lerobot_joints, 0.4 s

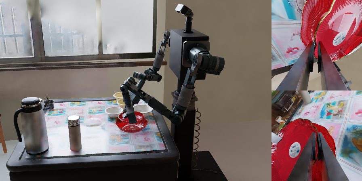R joints -76 81 40 -106 9 59 39, 408 30 100, 53 54 -65, 39 -84 -38, 3. L joints -100 -100 116 -108 -25 121 -43, 365 179 97, -22 -37 -90, 8 -93 36, 6. Camera 514 1777 889, -10 -93 -34, -99 10 0
{"right_j1.pos": -76.2, "right_j2.pos": 81.5, "right_j3.pos": 39.9, "right_j4.pos": -106.1, "right_j5.pos": 9.2, "right_j6.pos": 59.1, "right_j7.pos": 39.4, "right_grip.pos": 4, "left_j1.pos": -100.4, "left_j2.pos": -100.0, "left_j3.pos": 115.7, "left_j4.pos": -108.1, "left_j5.pos": -24.9, "left_j6.pos": 120.8, "left_j7.pos": -42.5, "left_grip.pos": 7}

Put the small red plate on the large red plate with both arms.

{"right_j1.pos": -77.0, "right_j2.pos": 79.9, "right_j3.pos": 39.7, "right_j4.pos": -106.7, "right_j5.pos": 9.3, "right_j6.pos": 58.8, "right_j7.pos": 39.3, "right_grip.pos": 0, "left_j1.pos": -100.2, "left_j2.pos": -97.6, "left_j3.pos": 118.6, "left_j4.pos": -107.5, "left_j5.pos": -27.4, "left_j6.pos": 117.9, "left_j7.pos": -44.9, "left_grip.pos": 0}
